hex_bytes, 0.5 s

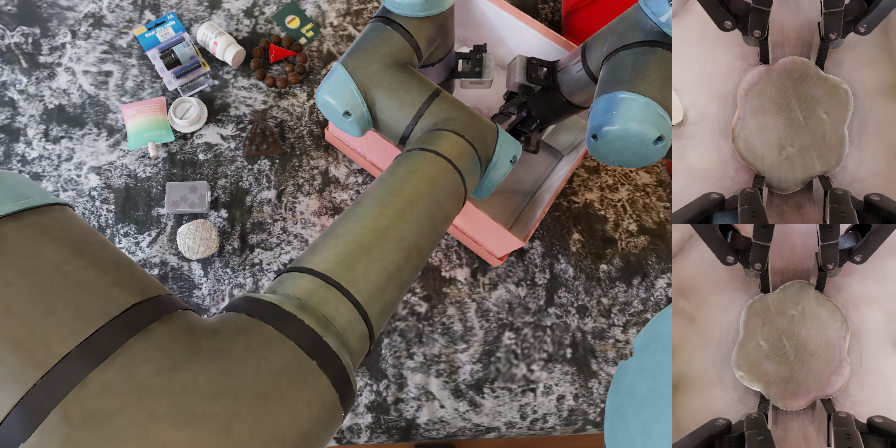R 281 678 336, -28 96 4, 13 0 99, 38. L 176 681 349, 28 96 -4, -12 0 -99, 39. Camera 702, 2 97 25, 100 -2 0

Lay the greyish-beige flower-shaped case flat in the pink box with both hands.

7C37FB5E48008027FF91D7CC80E5EA7F9800800924
